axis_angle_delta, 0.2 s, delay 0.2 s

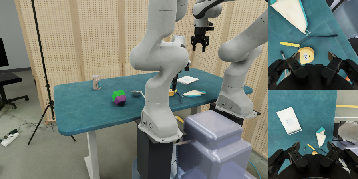R 317 -255 285, -6 -1 -100, -100 -2 6, 85. L 245 -22 71, 2 0 -100, -81 59 -1, 85. Camera -679 653 500, 86 -36 -37, -39 -92 0

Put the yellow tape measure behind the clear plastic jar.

left position: 2.5 0.1 -0.3; rotation: 0.14 0.44 0.89 2.2
